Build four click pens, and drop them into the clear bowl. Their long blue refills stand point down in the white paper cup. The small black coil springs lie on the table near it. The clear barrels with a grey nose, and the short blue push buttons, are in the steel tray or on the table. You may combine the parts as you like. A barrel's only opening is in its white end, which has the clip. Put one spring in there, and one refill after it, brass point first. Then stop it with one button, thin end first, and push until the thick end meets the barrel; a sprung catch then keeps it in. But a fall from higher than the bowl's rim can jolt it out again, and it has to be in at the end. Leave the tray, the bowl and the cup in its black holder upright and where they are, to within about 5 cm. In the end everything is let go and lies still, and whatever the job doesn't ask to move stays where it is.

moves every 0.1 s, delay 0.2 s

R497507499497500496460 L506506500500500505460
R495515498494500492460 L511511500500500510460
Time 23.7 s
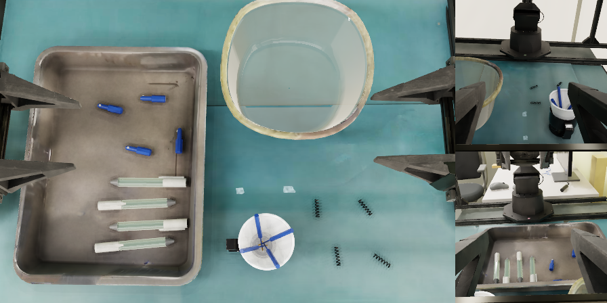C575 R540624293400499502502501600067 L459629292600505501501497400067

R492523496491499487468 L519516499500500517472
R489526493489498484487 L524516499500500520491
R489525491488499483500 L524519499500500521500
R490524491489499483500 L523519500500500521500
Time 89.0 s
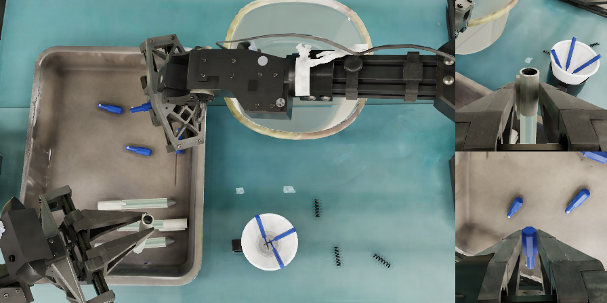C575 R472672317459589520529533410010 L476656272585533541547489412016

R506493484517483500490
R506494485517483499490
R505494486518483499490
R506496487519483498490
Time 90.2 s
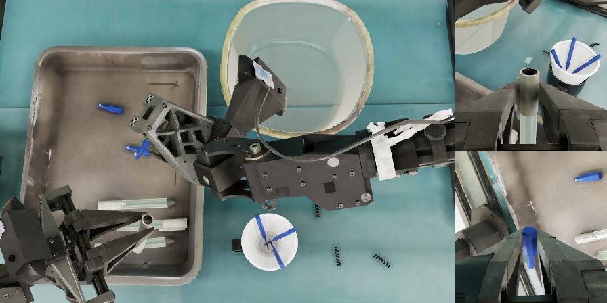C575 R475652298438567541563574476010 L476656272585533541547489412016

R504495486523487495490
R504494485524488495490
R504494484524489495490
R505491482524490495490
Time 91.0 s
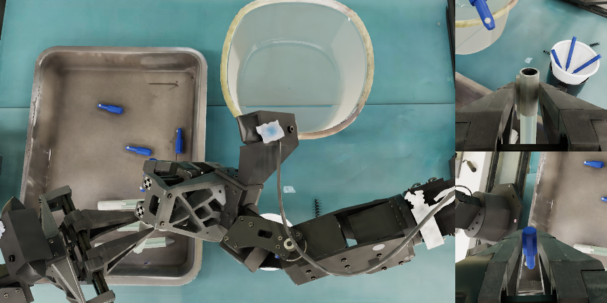C575 R478637285428544554565570530010 L476656272585533541547489412016

R503485477526495499490
R501496482526496498490
R498507486527496496490
R496522493525497493490
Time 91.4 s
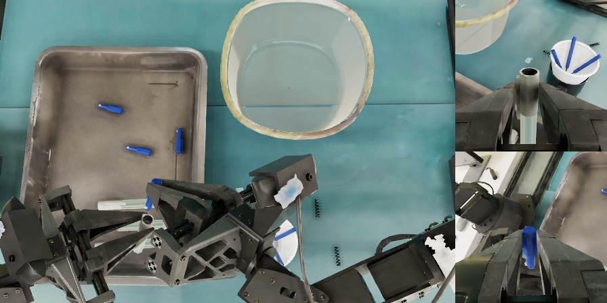C575 R480629277425527560562560551010 L476656272585533541547489412016

R496530498523498492490
R497533500519498491490
R497528500514498492490
R497527500510499494490
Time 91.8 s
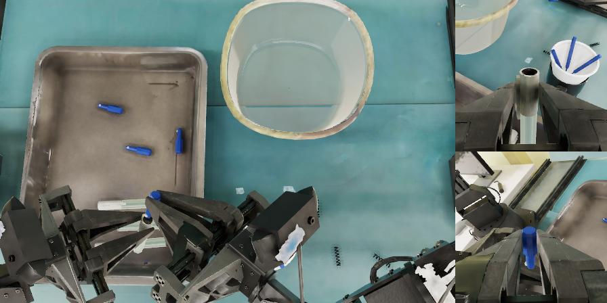C575 R479632276424518563563546563010 L476656272585533541547489412016

R497527499508499495490
R497528498508499495490
R497527498507499495490
R496528498507499495490
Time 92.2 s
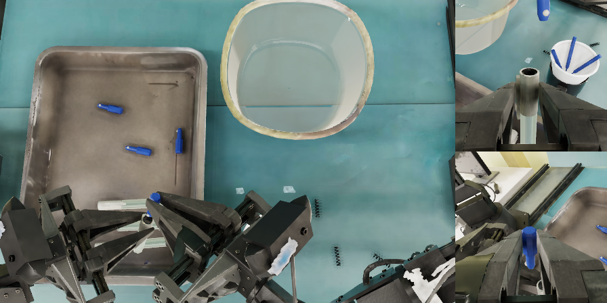C575 R479634276424516563563542565010 L476656272585533541547489412016

R497526498506499495490
R498523498505499495490
R499520499505500496490
R499520500505500496490
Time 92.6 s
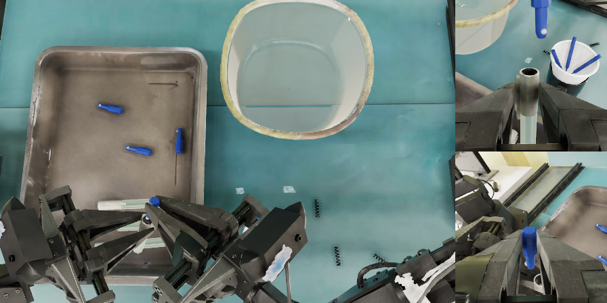C575 R478636275424516563563541566010 L476656272585533541547489412016

R499520500505500496490
R498520499505499496490
R499515500503500497490
R499508501
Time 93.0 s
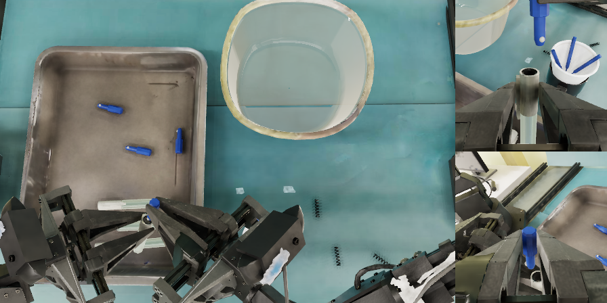C575 R478640275424516563564537567010 L476656272585533541547489412016

R500504501
R500502501
hold
hold
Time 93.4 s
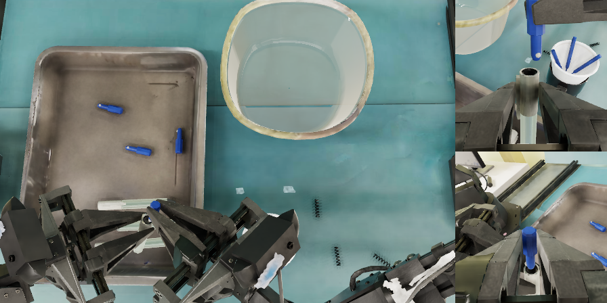C575 R478641275424516563564536568010 L476656272585533541547489412016

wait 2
R499501502
R497501502
R497502502
R497502502
R497501502
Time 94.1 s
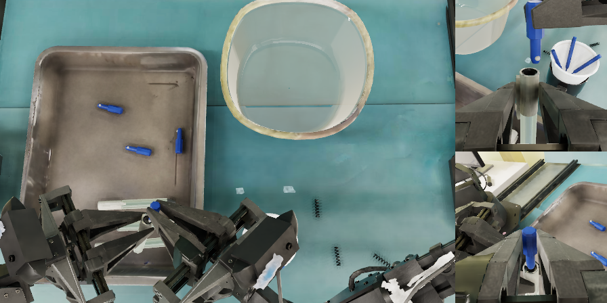C575 R478642275424516563564535568010 L476656272585533541547489412016

R497501502
R497501502
R497500502
R497500501
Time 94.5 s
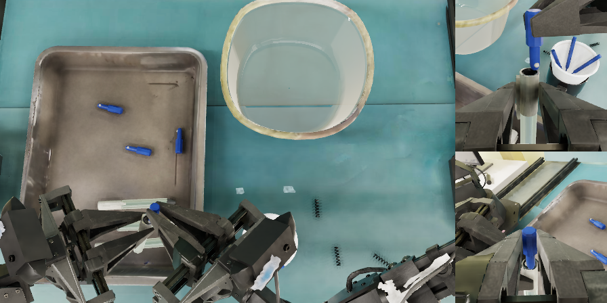C575 R478643275424516563564535568010 L476656272585533541547489412016

R497502501
R497503501
R497503501
R497507500
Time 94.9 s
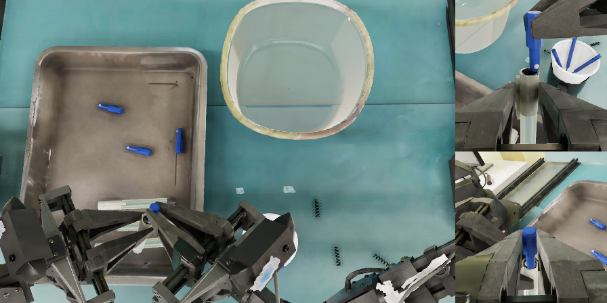C575 R478644275424515564564535568010 L476657272585534541547489412016

R496510499
R496512498
R497514497
R497514497
